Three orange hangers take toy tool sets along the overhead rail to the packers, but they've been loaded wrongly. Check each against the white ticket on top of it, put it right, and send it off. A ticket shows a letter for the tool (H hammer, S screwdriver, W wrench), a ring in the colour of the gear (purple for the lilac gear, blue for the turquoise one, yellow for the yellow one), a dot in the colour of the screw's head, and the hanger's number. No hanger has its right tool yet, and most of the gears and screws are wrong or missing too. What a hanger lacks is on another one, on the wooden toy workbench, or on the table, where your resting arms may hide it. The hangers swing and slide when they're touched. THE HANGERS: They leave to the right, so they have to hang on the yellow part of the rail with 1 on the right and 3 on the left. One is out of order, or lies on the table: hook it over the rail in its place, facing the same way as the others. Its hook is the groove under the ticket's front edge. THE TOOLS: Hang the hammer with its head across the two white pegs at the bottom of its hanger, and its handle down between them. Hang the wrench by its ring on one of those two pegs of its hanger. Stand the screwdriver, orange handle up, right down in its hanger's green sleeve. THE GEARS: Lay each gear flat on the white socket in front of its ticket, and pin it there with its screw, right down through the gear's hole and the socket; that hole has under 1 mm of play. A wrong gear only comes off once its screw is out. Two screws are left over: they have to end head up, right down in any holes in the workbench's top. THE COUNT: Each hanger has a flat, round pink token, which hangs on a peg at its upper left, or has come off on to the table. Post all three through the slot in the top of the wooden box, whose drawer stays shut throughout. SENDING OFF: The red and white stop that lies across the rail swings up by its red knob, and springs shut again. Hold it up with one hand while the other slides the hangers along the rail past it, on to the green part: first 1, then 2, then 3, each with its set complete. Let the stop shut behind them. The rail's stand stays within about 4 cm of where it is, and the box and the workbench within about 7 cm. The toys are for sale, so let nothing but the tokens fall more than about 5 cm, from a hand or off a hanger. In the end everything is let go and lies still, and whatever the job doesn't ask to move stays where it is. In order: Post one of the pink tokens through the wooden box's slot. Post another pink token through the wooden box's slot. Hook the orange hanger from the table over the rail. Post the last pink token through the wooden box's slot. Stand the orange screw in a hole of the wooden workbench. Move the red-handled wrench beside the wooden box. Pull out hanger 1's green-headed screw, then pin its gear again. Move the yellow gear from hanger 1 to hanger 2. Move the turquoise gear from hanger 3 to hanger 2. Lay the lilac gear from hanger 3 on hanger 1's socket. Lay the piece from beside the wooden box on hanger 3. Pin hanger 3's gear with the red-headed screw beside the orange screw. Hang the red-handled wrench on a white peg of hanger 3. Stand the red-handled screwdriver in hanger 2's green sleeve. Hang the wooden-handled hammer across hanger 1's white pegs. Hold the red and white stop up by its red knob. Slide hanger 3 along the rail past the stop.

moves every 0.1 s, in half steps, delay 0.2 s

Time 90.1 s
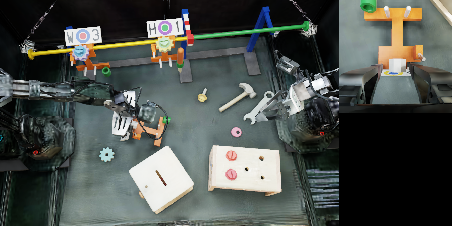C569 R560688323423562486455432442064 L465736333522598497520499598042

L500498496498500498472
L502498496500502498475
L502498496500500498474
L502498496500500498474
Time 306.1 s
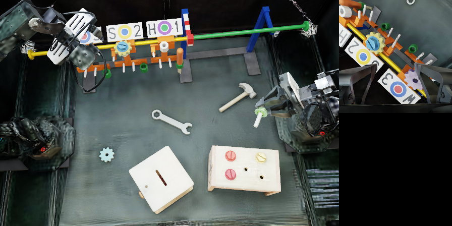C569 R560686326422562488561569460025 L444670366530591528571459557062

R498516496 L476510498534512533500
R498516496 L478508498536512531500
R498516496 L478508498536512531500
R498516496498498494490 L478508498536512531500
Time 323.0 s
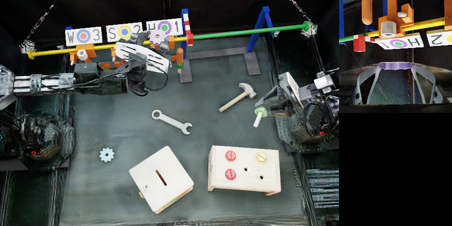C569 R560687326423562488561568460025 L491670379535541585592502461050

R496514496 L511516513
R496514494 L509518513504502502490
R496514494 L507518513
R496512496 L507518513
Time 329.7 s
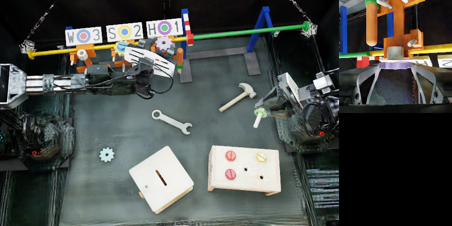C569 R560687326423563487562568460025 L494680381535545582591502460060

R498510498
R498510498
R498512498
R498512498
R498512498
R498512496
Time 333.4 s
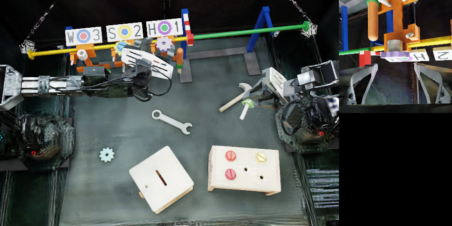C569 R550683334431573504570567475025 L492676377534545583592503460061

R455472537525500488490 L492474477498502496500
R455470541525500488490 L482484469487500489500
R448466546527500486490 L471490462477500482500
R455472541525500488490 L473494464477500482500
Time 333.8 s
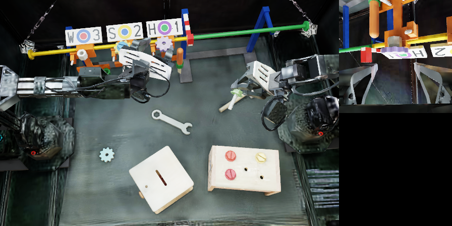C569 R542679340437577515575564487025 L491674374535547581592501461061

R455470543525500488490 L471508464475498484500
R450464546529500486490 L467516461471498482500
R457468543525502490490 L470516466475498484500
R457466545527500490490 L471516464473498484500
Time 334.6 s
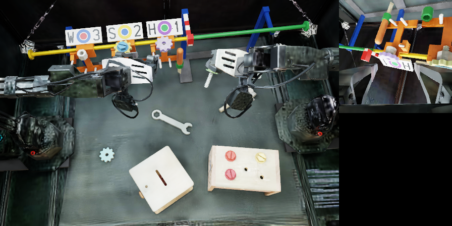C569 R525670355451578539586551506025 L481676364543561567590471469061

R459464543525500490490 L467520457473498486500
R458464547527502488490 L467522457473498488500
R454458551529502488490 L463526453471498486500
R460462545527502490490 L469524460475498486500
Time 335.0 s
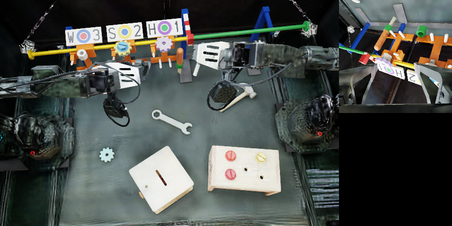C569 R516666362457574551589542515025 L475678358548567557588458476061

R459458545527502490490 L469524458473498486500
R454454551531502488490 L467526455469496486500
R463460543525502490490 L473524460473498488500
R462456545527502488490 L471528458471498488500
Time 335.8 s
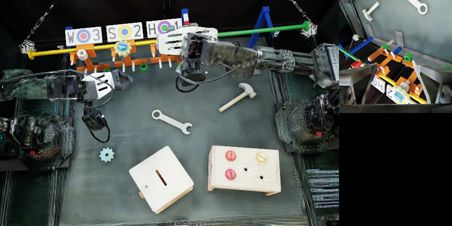C569 R499658376469560574595519525025 L464682345559572537578438497061

R469482538533502486490 L458532445459496483500
R480510525529502490490 L456532443457496483500
R493506510518500495490 L456534441457494483500
R504498506508500497490 L456534441457494483500
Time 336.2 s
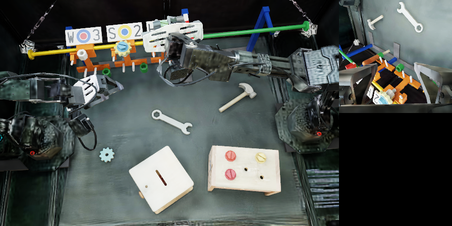C569 R492658381474549583596505527025 L457684337566571524571430513061

R506488500 L473528458471498492500
R508486501 L477526464473498492500
R508484501 L476528466472498494500
R510484501 L474526466473498492500
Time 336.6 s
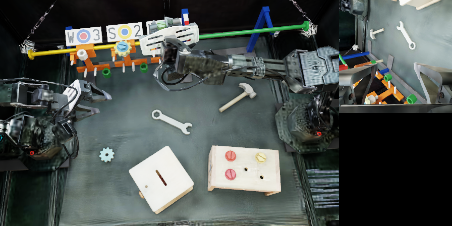C569 R491660382475547585596503527025 L451687330572568512563428528061

R508484499 L484524477480498497500
R510482501 L487524481482498499500
R510480501 L487524483484496499500
R510482499 L487524483484496499500
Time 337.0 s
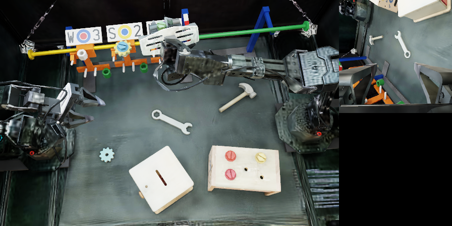C569 R491660382475547585596503527025 L447688325576565505559428536061

R510484501 L489520483486498499500
R510482501 L489522483486500499500
R508484499 L489520481486500499500
R512480501 L491522481486500499500
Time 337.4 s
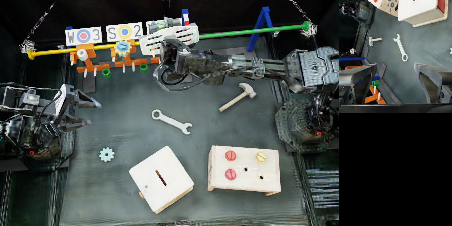C569 R491660382475547585596503527025 L444689323579562502555428542061

R510482501 L495520486490500501500
R510480501 L499520490492500503500
R510480501 L501518492494500504500
R510482501 L503518492
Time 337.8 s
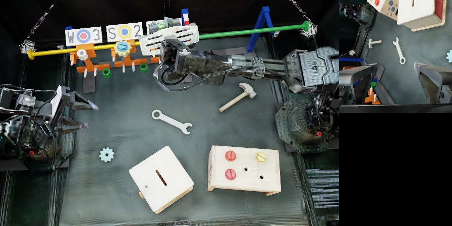C569 R491660382475547585596503527025 L443689322580560500553429545061

R508484499 L502518494
R510482501 L502518494
R510482501 L502518494498500506500
R510482501 L502518494498500506500
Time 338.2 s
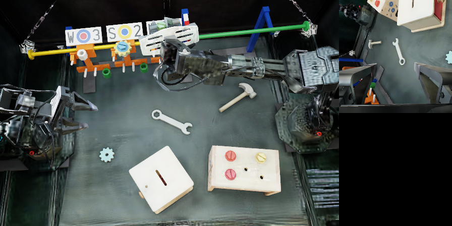C569 R491660382475547585596503527025 L443689322580560499553429546061

R510482501 L502516494
R510482501 L502518494496502506500
R510484501 L502518494496500506500
R510480501 L504518496496500506500
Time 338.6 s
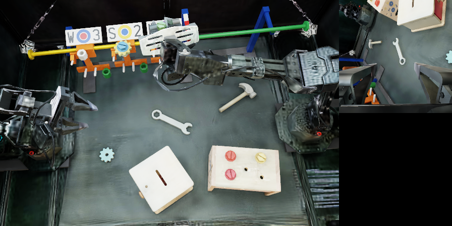C569 R491660382475547585596503527025 L443689321580560499554429545061

R510480499 L504518496
R510482501 L502518496
R510482499 L504516498
R510482501 L504516498
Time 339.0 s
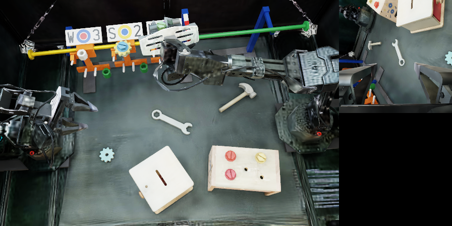C569 R491660382475547585596503527025 L443689321580560498554429546061

R512482501 L502518496
R510480499 L504518498
R510480499 L504518498
R508482499 L504516498
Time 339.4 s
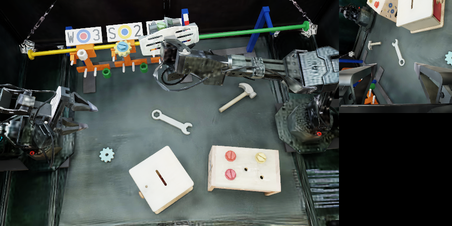C569 R491660382475547585596503527025 L443689321580560498554429546061

R510482501 L502518498
R508482499 L504516498
R510480501 L504518498
R510482499 L504518496
R510482499 L502516498
R510482501 L504516498
R513484493510500503490 L504516498
R515486491516500505490 L504516498
R515486485518498505490 L502518498
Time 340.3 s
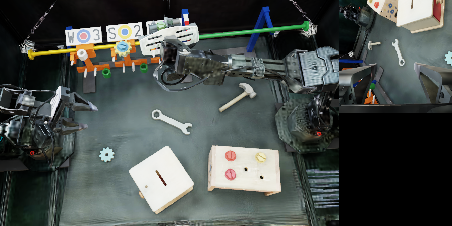C569 R491660382476546585597502526025 L443689321580560498554429546061

R517478481518496505490 L504518498498498506500
R519476483520496505490 L504516498
R519474485520496505490 L504516496
R517474489514498505490 L502516494
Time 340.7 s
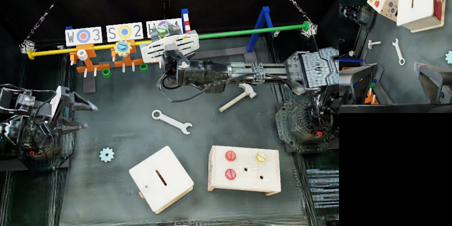C569 R492663380475538589596500527025 L443689322580560499553429546061

R515472493508498505490 L503518492
R514470497506498504490 L503516492
R514470497504500504490 L504518494
R514470499 L504516494
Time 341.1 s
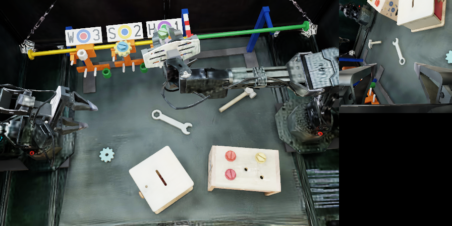C569 R492663379474533591596499528025 L443689322580560499553429546061

R512470497 L504516494
R512470499502500506490 L502518494
R512470497504498506490 L504516496
R512470497502498506490 L504516496
R512470497 L504516494
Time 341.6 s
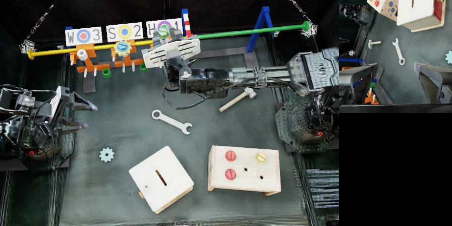C569 R492663379474533591596500528025 L443689322580560499553429546061

R512470497 L502518494
R512470499 L504516496
R512470497 L504516494
R512470497 L502518496
R512470497 L504516496
R512470499 L504518496
R512472497 L504516494
R510476497 L504516496
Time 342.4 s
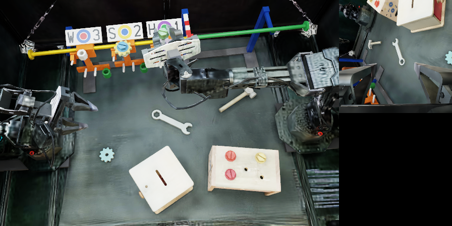C569 R492662379474533591596500528025 L443689322580560499553429546061

R508480497 L502518496
R508480499 L504516494
R508482499 L504518496
R510482499 L502516494
R508484499 L502516494
R508482499 L504516496
R508482497 L504516494
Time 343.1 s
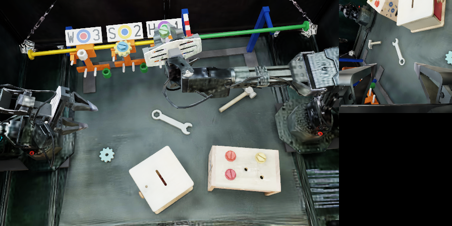C569 R493662379473533591596501528025 L443689322580560499553429546061

R508482499 L504516496
R508482499 L502516496
R508484499 L504516496
R508492499 L504516496
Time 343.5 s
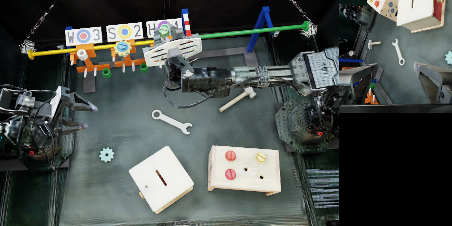C569 R493662379473533591596501528025 L443689321580560499553429546061

R508498501 L504516496
R508500501 L504516496
R506498498 L504514496
R508494501 L504516496
R508496501 L504516496
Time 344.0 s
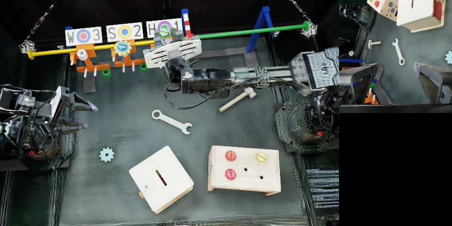C569 R493664379473533591596501528025 L443689322580560499553429546061

R508498503 L504518496
R508496501 L504516496
R508492501 L504516498
R508490501 L504516496
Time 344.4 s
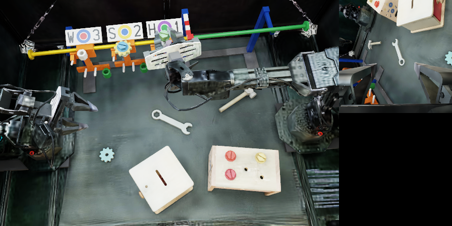C569 R493666379473533591596501528025 L443689321580560499553429546061

R506486500 L504518496
R508484503 L504516496
R508486505 L502516496
R508486501 L502518496
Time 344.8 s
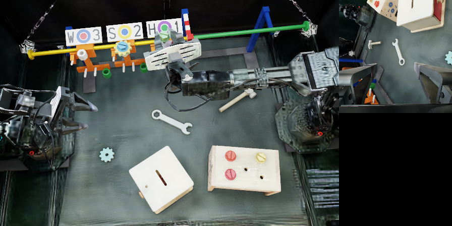C569 R493667379473533591596501528025 L443689322580560499553429546061

R508484501 L504518496
R508486503 L502516496
R508484501 L504516496
R508486503 L504516496
R508484503 L504516498
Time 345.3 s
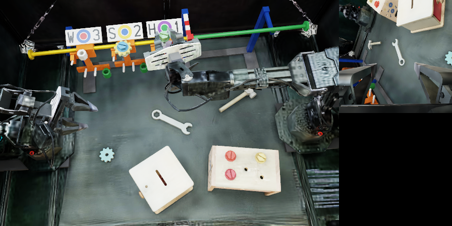C569 R493667379473533591596501528025 L443689321580560499554429546061

R506488500 L504518498
R506490502 L504516496
R506488502 L504516496
R506490502 L502516498
R506488500 L502518496
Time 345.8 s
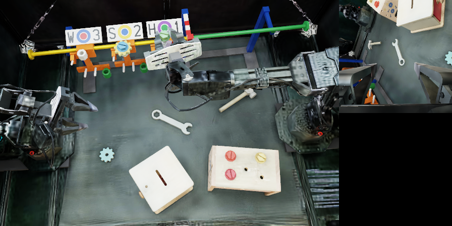C569 R493666379473533591596501528025 L443689322580560499553429546061

R506488500 L504518496
R504490502 L504516496
L504518496
L502516496
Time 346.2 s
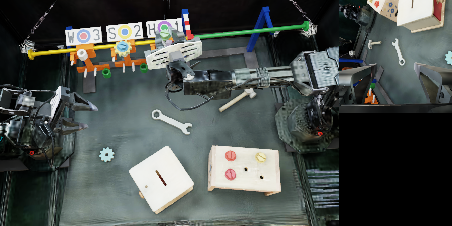C569 R494665379473532591596502528025 L443689321580560499553429546061

L504518496
L504516496
L504516494
L502518494
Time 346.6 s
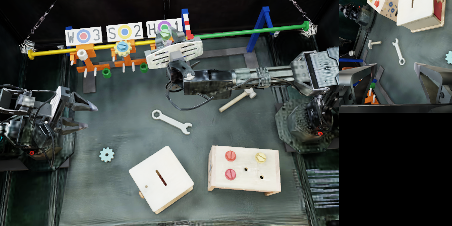C569 R494665379473532591596502528025 L443689322580560499553429546061

L504516496
L504516494
L504516494
R500502500 L504516494
R498506500 L504516494
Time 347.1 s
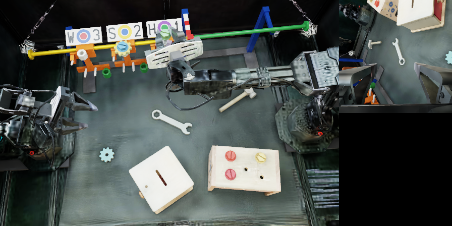C569 R494665379473532591596502528025 L443689322580560499553429546061

L504516496
R498506500 L504516496
R498504500 L504516496
R498504500 L504516496
R498506500 L502518496
R500504502 L504518496
L504516496
L504518496
R498506498 L502516494
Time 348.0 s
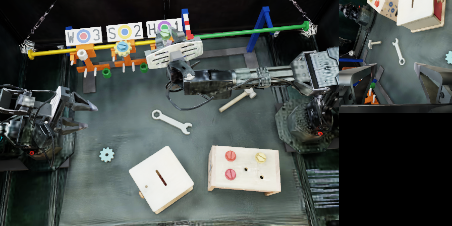C569 R494665379473532591596502528025 L443689322580560499553429546061

R498504500 L504516496
R498504500 L504516496
R498504500 L504516496
R498504500 L504518496
